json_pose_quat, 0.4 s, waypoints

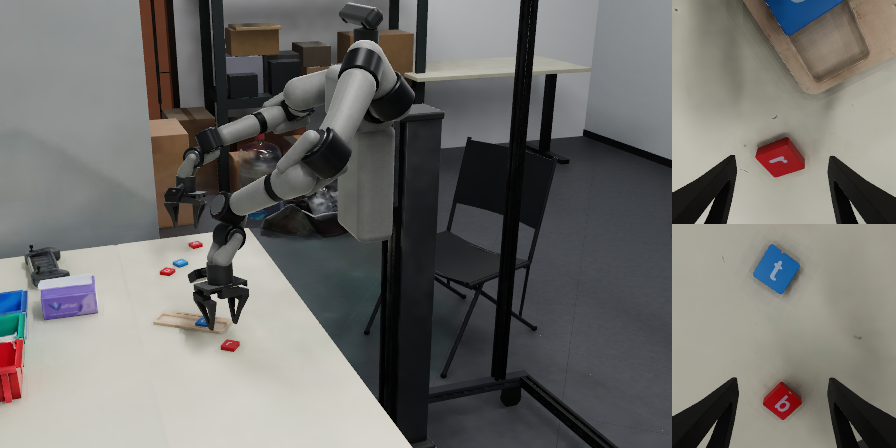R 420 -357 92, 10 18 -98, 86 -50 -1, 57. L 437 180 49, 2 15 -99, -94 -33 -7, 58. Base. Camera 731 1684 830, -33 -88 -34, -94 35 0
{"right": {"position": [0.420, -0.357, 0.092], "rotation": [0.054, -0.863, -0.495, -0.088], "gripper": 0.057}, "left": {"position": [0.437, 0.180, 0.049], "rotation": [0.069, -0.816, 0.573, 0.033], "gripper": 0.058}, "base": [0.000, 0.000, 0.000]}

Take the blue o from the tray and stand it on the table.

{"right": {"position": [0.403, -0.384, 0.078], "rotation": [0.022, -0.934, -0.356, 0.005], "gripper": 0.058}, "left": {"position": [0.449, 0.145, 0.051], "rotation": [0.116, -0.673, 0.729, 0.052]}}
